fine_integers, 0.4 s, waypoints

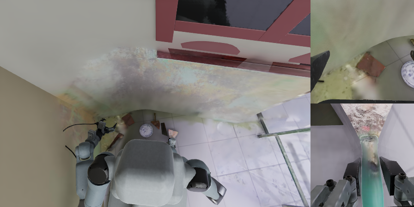R 188 -160 33, 32 -8 -94, -22 -98 1, 27. L 287 336 358, 76 -21 -61, -25 -97 2, 101. Camera 71 -17 1433, 34 2 -94, 8 -100 1
18770,-16020,3334,30338,-3390,5196,2658,28676,33584,35775,26918,-3202,13145,10140

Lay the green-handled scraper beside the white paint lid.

19094,-15728,9882,30412,-3436,5281,0,28676,33584,35775,26918,-3202,13145,10140
